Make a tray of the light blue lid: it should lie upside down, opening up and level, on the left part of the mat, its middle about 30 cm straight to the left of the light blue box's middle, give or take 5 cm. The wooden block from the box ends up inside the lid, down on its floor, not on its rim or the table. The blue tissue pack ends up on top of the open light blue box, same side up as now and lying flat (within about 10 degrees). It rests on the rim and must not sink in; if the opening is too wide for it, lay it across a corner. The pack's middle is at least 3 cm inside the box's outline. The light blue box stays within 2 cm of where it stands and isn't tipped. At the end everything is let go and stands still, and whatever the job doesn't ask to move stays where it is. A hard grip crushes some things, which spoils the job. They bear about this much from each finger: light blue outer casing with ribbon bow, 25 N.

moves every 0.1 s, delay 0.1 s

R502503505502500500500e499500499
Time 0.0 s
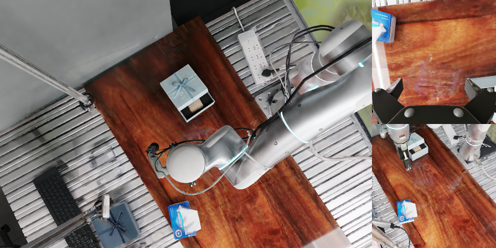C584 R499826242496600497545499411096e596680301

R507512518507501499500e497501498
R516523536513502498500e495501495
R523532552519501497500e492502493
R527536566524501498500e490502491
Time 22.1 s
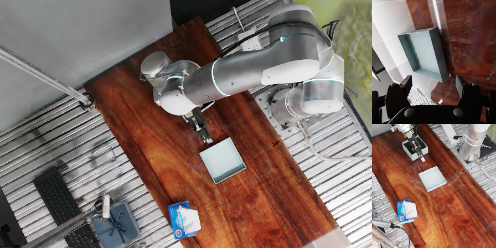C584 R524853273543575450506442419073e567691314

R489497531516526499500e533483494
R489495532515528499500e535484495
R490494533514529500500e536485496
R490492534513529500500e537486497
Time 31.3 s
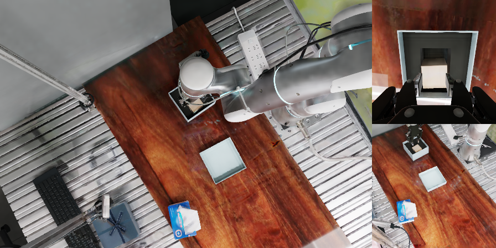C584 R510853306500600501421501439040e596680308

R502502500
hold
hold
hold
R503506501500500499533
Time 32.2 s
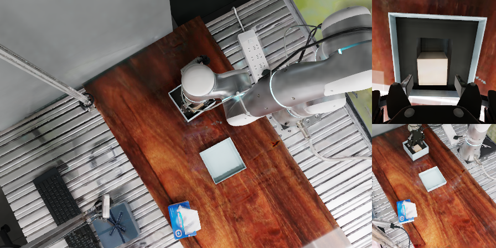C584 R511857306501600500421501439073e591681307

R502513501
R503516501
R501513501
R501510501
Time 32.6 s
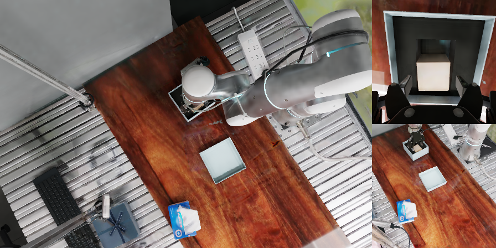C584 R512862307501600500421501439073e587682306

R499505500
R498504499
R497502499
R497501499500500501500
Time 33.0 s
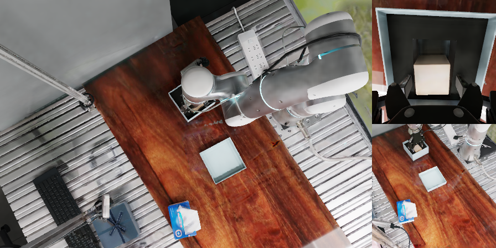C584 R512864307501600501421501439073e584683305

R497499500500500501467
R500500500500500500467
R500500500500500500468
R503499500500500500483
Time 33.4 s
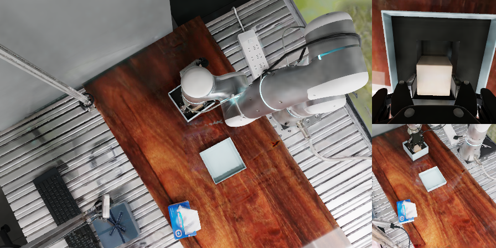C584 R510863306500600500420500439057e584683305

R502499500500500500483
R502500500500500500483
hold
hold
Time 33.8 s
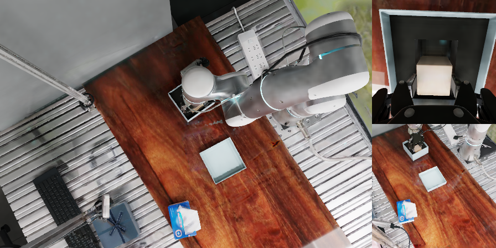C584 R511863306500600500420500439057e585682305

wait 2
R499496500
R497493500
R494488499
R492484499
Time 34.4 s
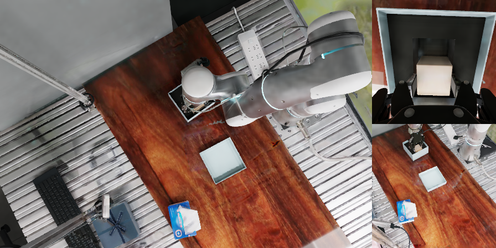C584 R512861306501600501420501439057e587682306

R492481499
R493481499
R493483499
R494484499
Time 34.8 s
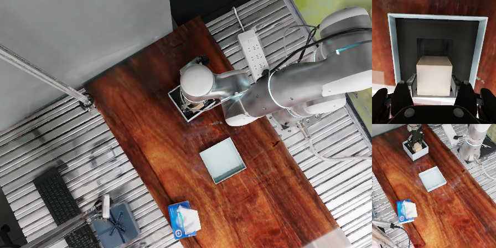C584 R511855306501600501420501439057e593680307

R495483499
R494482499
R494481499
R494485499
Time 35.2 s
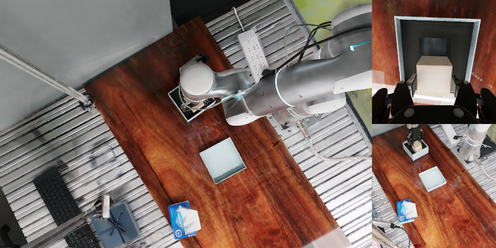C584 R511850306501600501420501440057e599679309

R495485499
R498484500
R498482500
R498482499
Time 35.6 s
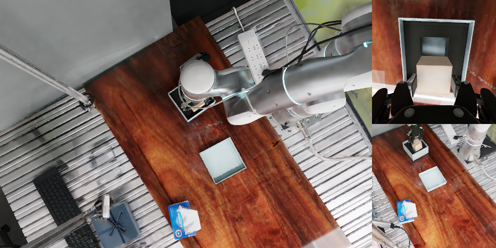C584 R511845306501600501420501440057e604679310

R498485499
R497491499
R496495500
R497498500
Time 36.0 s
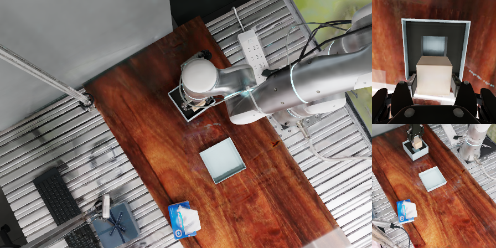C584 R512841306501600500420501439057e609678311

R497498500
R497498500
R497498500
R498498500
R498499499
R499499500
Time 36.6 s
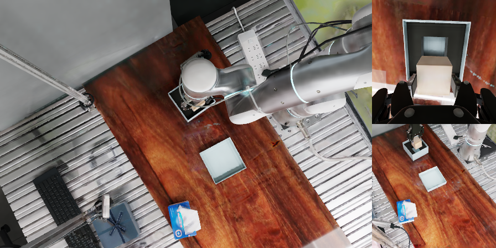C584 R511841306500600500420500439057e609678311

hold
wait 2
R501503480501491500490e496500498
R509512430501469500490e488501494
R530522374502444499490e480501487
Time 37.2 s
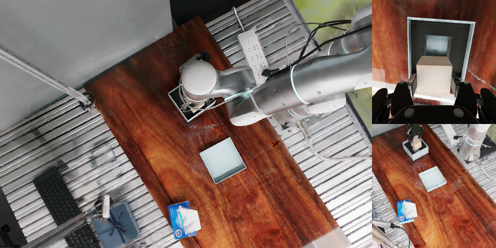C584 R510841296498600501432499426057e607679309

R563529348502431498490e477502482
R553520404501457498490e486501488
R560518427500464498490e489501489
R551514444500469498490e491501490
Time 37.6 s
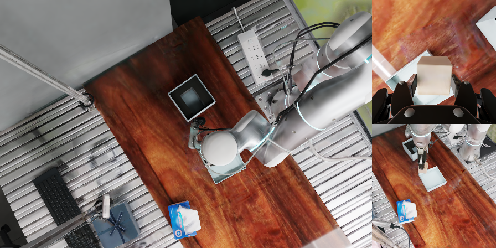C584 R528849252498600500496500400057e601679305

R538510462500481498490e493501493
R513504492500495499490
R502502502
R502502502
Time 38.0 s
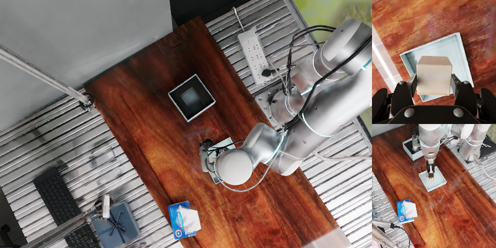C584 R537851242500600500513500401057e600679303

R502502501
R502502501
hold
hold
hold
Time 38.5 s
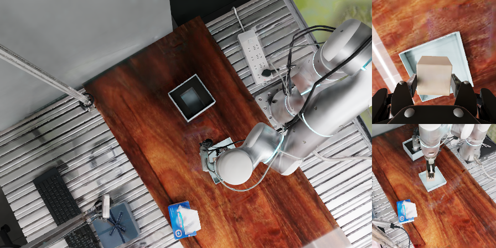C584 R537851242500600500513500401057e598679303

hold
R500506500
R500512500
R501516502
R502515504
R502515503
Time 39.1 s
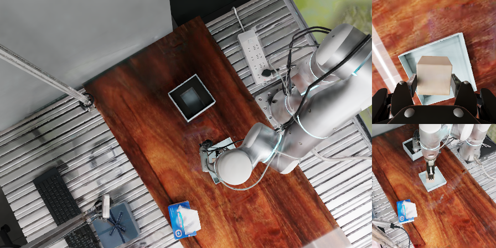C584 R537856242499600500514500401057e594680300

R501515503
R501512503
R501510503
R500508501
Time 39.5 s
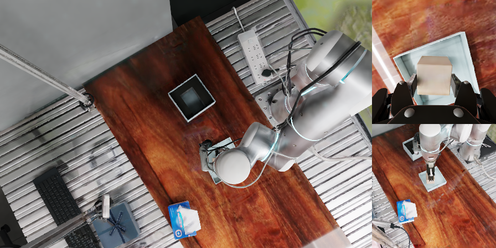C584 R537860242500600500513500401057e590681297

R501507502
R501505503
R500503502501501500540
R500501501501501500540
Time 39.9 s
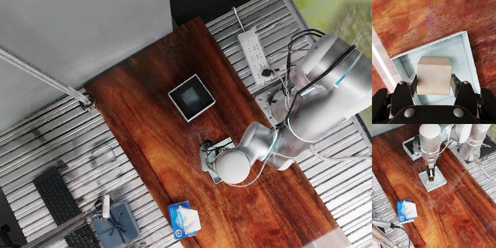C584 R537862242500600500513501401057e588682296

R500500500500500500540
R499500500500500500529
R499500500500500500514
hold
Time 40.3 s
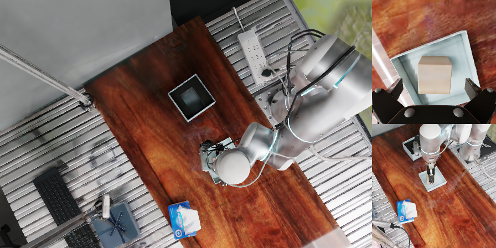C584 R538862242500600501513501401096e588682296

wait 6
R500494500
R500488500
R498482497
R497486496
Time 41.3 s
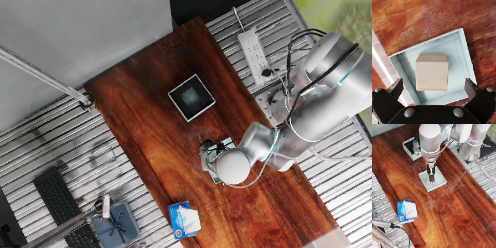C584 R538859243501600502513502401096e591681298

R497486496
R499485499
R497483497
R497486496
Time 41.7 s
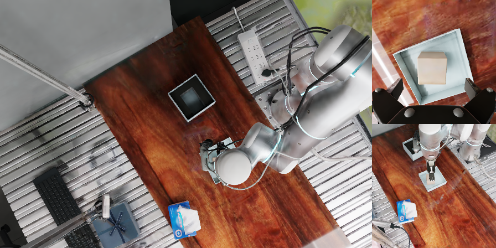C584 R538855243501600501513501401096e596680301

R497492497
R498497498
hold
hold
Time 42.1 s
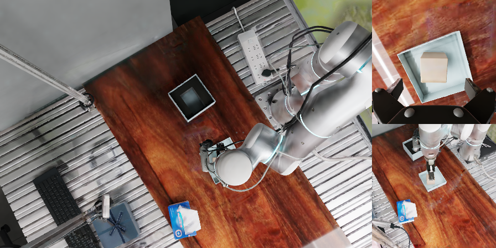C584 R537853242500600501513501401096e597680302

hold
R497499497500498501500e500500500
R490498489500491502500e494501496
R481498478500482504500e486503490
R472498466500475505500e479505483
R466500457500468506500e474507477
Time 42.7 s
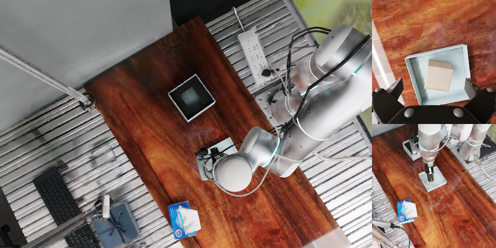C584 R531852235494600501537503407096e593681298

R461500449501464507500e470510472
R460502446503461508500e469512468
R460504441504459509500e469515465
R462507441505459509500e471517463
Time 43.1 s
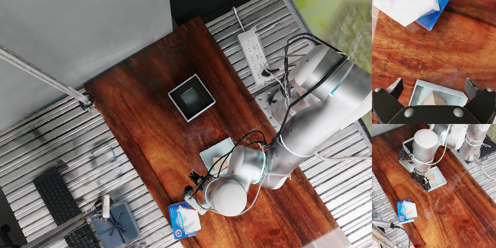C584 R516852213483598498583513445096e582685287

R466509444506460508500e474519463
R471510447506463508500e478519465
R476510451505467508500e482518468
R483511460505472507500e487516472
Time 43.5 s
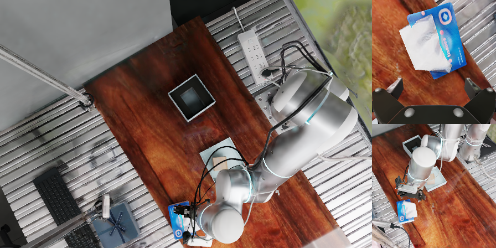C584 R505855191473596494596527500096e574691275

R487510473505479505500e491513478
R492506484503488503500e494508486
R495502493501496502500e497504494
R498501498
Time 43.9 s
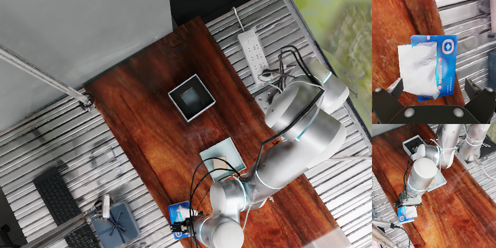C584 R502858184469595492592532521096e571695268

hold
hold
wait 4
R500509499e496505495
R500528499e489514484
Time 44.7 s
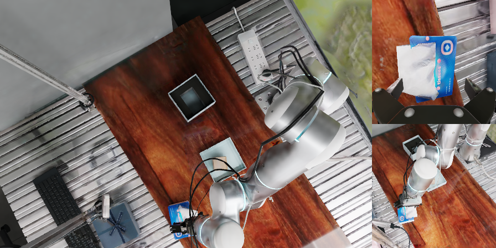C584 R502858183469595492592532521096e570696266

R501536503e487517480
R500525508e492511488
R499508507
hold
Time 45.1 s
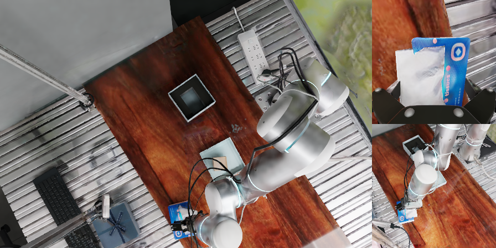C584 R502868184469595493592532521096e566700262

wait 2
R495500496500501498500
R491500493499501497500
R491499490
R492500493500500499500
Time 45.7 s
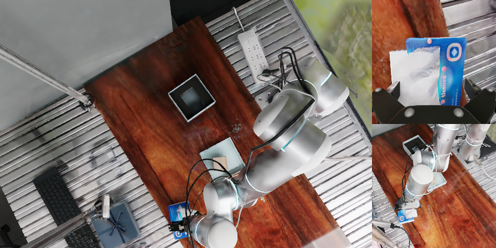C584 R499867182471595492593530520096e564701263

R491503497501499498500
R490501494
R489499493499501498500
R494501491499500496500
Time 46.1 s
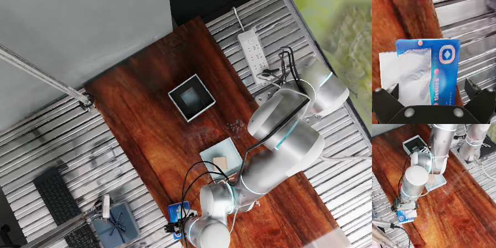C584 R496868181474596493594527521096e560704264

R497503491500500494500
R498506493501501492500
R499506492500501492500
R498506493500501492500
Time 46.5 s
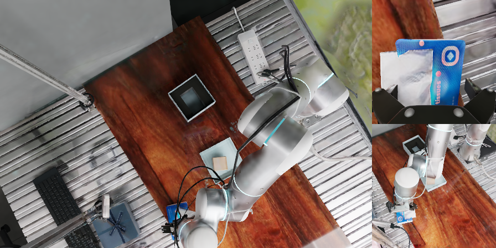C584 R495871181484599495596517521096e555707266

R499508496501500492500
R500507496501500492500
R500506496501501492500
R502503499501501494500
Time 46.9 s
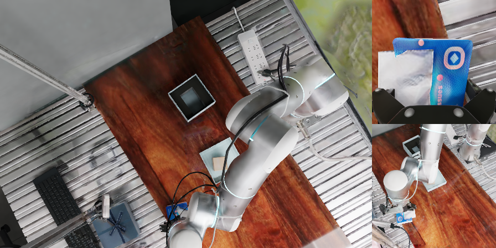C584 R496875182495600499597505522096e549712267

R504502502501500495500
R504499502501499497493
R501496499500500499493
R500494498500500499487
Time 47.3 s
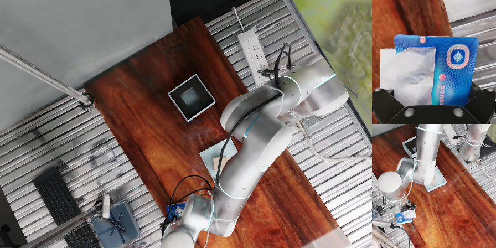C584 R497875183499600500598501522089e546713268

R500494499500500499493
R498493498499500500479
R499494499499500500485
R500490500500500500485
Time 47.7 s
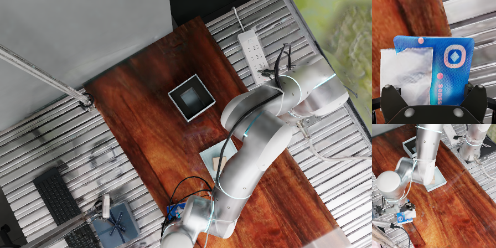C584 R497873183500600500598500522081e547713269

R501486500500500500487
R500486498499500500487
R499485498499500500487
R499485500
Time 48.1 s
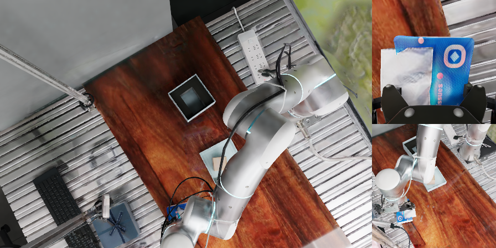C584 R497868183500600500598500522081e548710271

R499483499
R498484498
R499485498
R499484499
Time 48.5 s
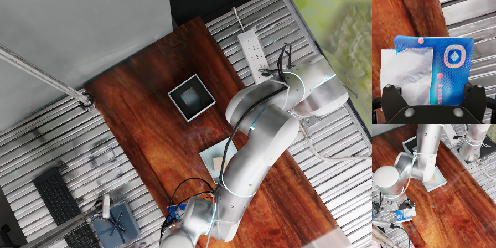C584 R497863183500600500598500522081e550708273

R499482498
R498485498
R498491498
R499497499
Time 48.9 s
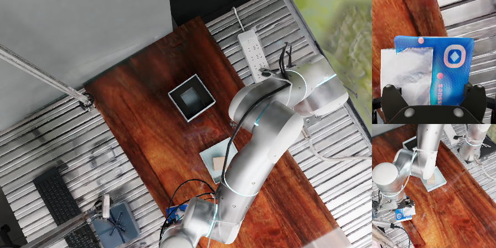C584 R497858183500600500598500522081e551706274

hold
hold
R494498515501501500490e503495506
R478494555502503501490e510484520
R460490612503506501490e521471539
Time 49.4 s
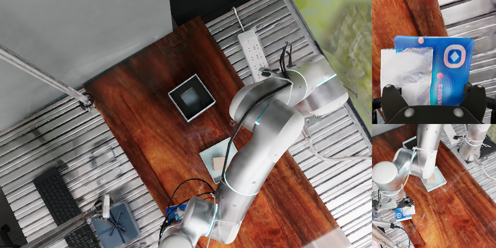C584 R495857188500600500597500523081e554703278

R453486668505511501490e533462554
R471492623505510500490e524475537
R488491636504512500490e533474537
R508486661500513499490e551468543
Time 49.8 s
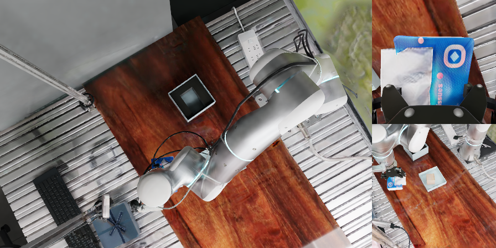C584 R482853237500600503599500514081e564692294

R505488636501515500490e540476534
R521491633501516500490e543481529
R543491620498512500490e551481526
R532493597500514500490e538487519
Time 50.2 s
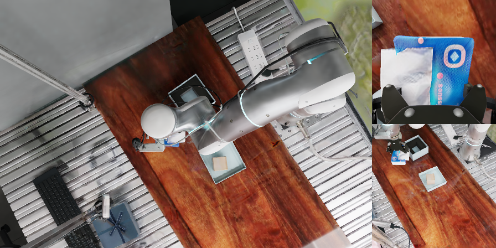C584 R487847292499600501600501495081e580684305

R534498573499512500490e530491512
R528498543498505500490e524494508
R519499534500506500490e516496505
R507501510
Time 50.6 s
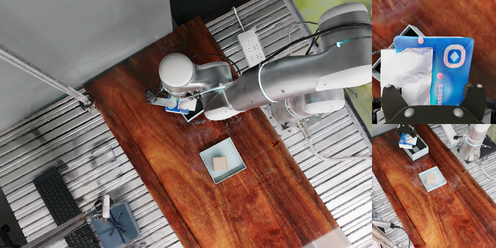C584 R497846314499600500598501483081e591681309

R502500499
hold
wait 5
R500506501
R499512501
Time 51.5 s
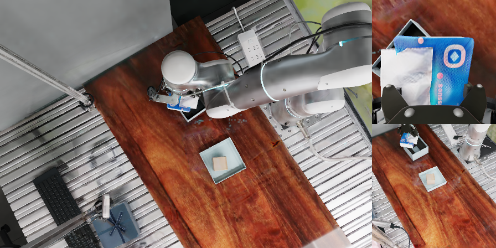C584 R497846313499600500599501483081e591681310

R502517502
R503512502
R503512501
R500513500
